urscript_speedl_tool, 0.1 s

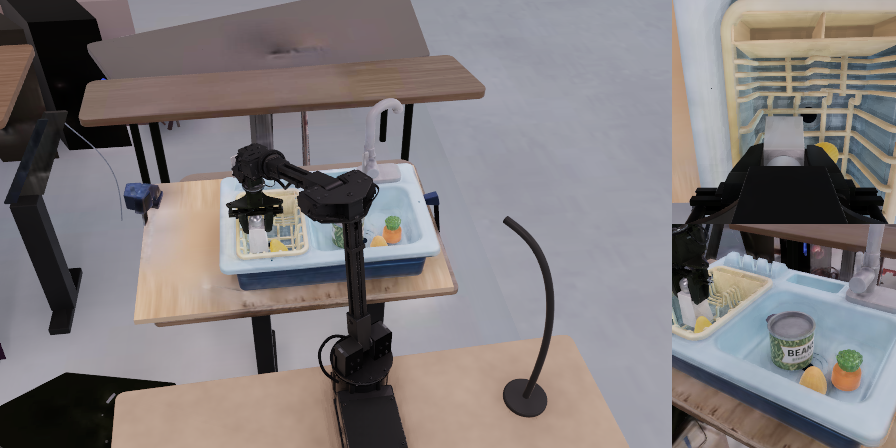R -144 858 955, 0 100 2, 99 0 12, 29. Camera 927, 0 67 74, 100 0 0

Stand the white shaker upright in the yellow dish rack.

speedl(in_tool([0.000, 0.004, 0.003, -0.01, 0.03, -0.01]), a=5)
rq_move(255)
